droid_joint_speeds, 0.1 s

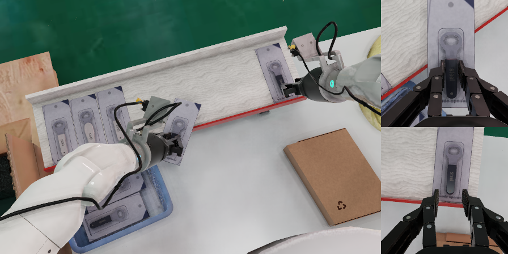R joints -71 47 88 77 -104 -64 119, 552 -276 170, 38 6 -92, 10 -99 -2, 34. L joints 75 -61 -86 -80 96 52 -107, 504 40 151, 28 -38 -88, -57 -81 17, 20. Camera 226 73 1201, 27 -7 -96, -27 -96 0

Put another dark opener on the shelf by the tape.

[0.00, 0.00, 0.00, 0.00, 0.00, 0.00, 0.00, 0.65, -0.05, -0.53, 0.10, 0.10, 0.55, 0.07, -1.21, 1.00]
